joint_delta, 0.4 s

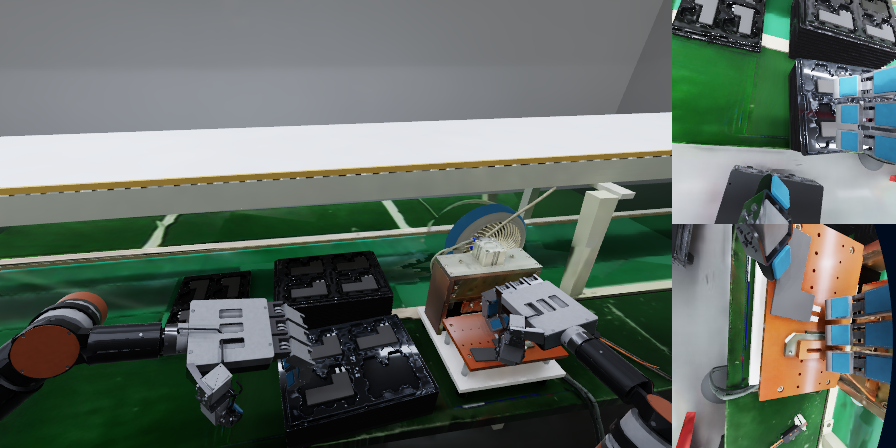R joints 123 -68 37 97 -32 -44 -122, 584 -357 143, 3 -13 -99, -93 37 -7, 57, tips -101 -58 141, -111 -129 142, -85 -145 139, -58 -163 136. L joints -133 -63 -47 106 -76 -45 -144, 438 136 193, 14 21 -97, 75 -66 -4, 77, tips -103 55 141, -120 147 144, -92 163 142, -60 173 139. Torso joints 474. Base. Camera 119 0 700, 87 0 -50, 1 -100 0

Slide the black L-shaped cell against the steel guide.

R491504499514496495499505 L500500500500500500500499t500499500m500500500r500500500 B500500500
